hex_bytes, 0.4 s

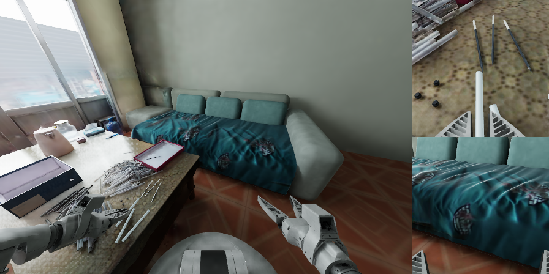R 280 459 296, 0 37 93, 100 0 0, 119. L -378 572 311, 19 73 65, 96 0 -28, 16. Base. Camera 593, 0 49 87, 100 1 0

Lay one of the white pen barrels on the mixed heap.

8008008008008008000237E8805818800800800DE2800800800
